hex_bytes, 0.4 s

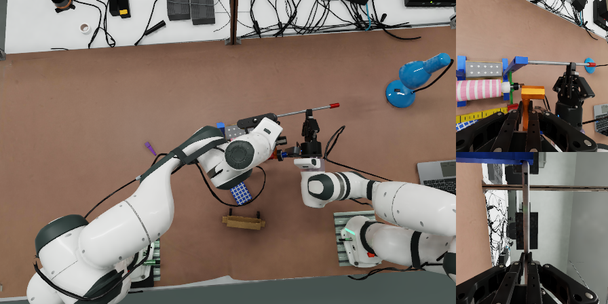R 310 917 282, -4 -8 100, 2 -100 -8, 10. L 160 881 166, 38 88 28, 90 -42 8, 14. Camera 1203, 0 99 14, 100 0 0

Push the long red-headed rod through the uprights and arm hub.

8027FB802800800800FFF800800800800800800FFE
